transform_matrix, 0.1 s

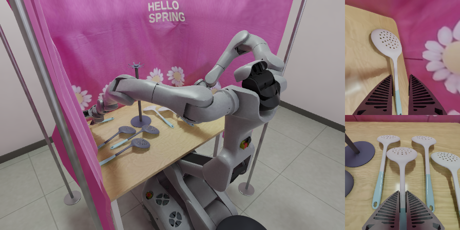R 522 -124 50, 52 3 -85, 7 -100 0, 15. L 814 379 85, 74 8 -67, 67 -17 72, 42. Camera -391 696 897, 63 -53 -57, -64 -77 0
right matrix: 0.850 0.068 0.522 0.522 0.059 -0.998 0.033 -0.124 0.523 0.003 -0.853 0.050; gripper: 0.015
left matrix: 0.055 0.669 0.741 0.814 0.982 -0.170 0.081 0.379 0.180 0.723 -0.666 0.085; gripper: 0.042

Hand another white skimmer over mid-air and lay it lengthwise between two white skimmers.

right matrix: 0.851 0.052 0.522 0.524 0.045 -0.999 0.025 -0.126 0.523 0.002 -0.852 0.040; gripper: 0.000
left matrix: 0.035 0.653 0.757 0.821 0.983 -0.160 0.093 0.388 0.182 0.741 -0.647 0.082; gripper: 0.044
